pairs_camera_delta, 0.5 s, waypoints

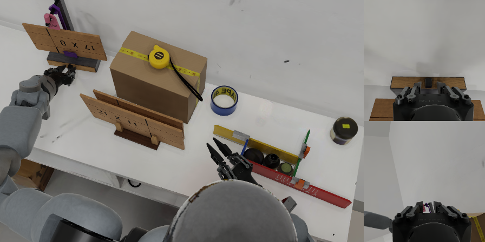R 79 58 1112, -63 -78 2, 65 -52 55, 23. L -388 -183 1517, 15 -42 89, -98 -16 9, 35. Camera 1300, 0 -44 -90

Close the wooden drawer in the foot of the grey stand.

R: position x=+0 y=+0 z=+0 rotation rx=+0.0 ry=+0.1 rz=+0.1 grip=+1 | L: position x=-18 y=+35 z=-73 rotation rx=+0.1 ry=+0.1 rz=+0.0 grip=+1
